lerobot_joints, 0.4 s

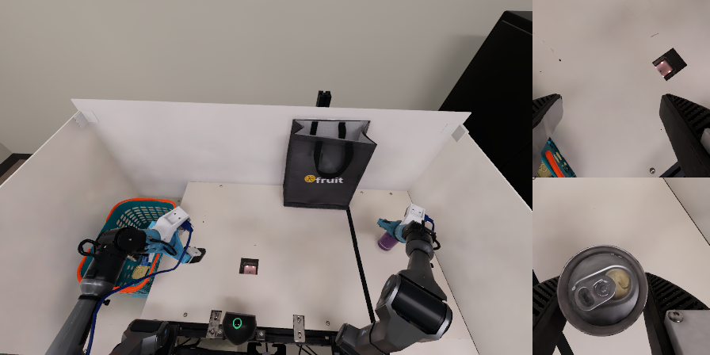R joints -35 92 -61 5 30 -7, 353 -513 116, 48 -28 -83, -50 -87 0, 56. L joints -2 58 -55 -20 67 42, 234 211 211, 41 -33 -85, -61 -79 0, 93. Camera -66 -39 886, 65 3 -76, 5 -100 1
{"right_j1.pos": -35.1, "right_j2.pos": 92.3, "right_j3.pos": -61.1, "right_j4.pos": 5.4, "right_j5.pos": 29.5, "right_j6.pos": -7.3, "right_grip.pos": 60, "left_j1.pos": -1.7, "left_j2.pos": 58.1, "left_j3.pos": -54.7, "left_j4.pos": -20.3, "left_j5.pos": 66.7, "left_j6.pos": 42.5, "left_grip.pos": 99}

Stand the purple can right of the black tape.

{"right_j1.pos": -35.1, "right_j2.pos": 92.3, "right_j3.pos": -61.1, "right_j4.pos": 5.5, "right_j5.pos": 29.5, "right_j6.pos": -7.4, "right_grip.pos": 100, "left_j1.pos": -1.7, "left_j2.pos": 58.1, "left_j3.pos": -54.7, "left_j4.pos": -20.3, "left_j5.pos": 66.7, "left_j6.pos": 42.5, "left_grip.pos": 100}
